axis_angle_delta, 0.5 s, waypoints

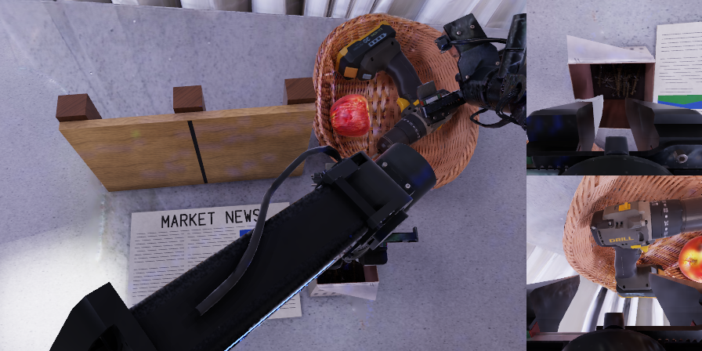R 570 -313 128, 63 9 -77, -36 91 -19, 83. L 300 -121 107, 6 -11 -99, 1 99 -11, 25. Camera 143 0 709, 42 -1 -91, -1 -100 1

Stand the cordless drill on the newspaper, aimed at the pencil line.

right position: 0.0 0.0 0.0; gripper: 8.4
left position: 0.2 4.9 5.4; rotation: 0.15 0.09 0.98 4.9; gripper: 2.6
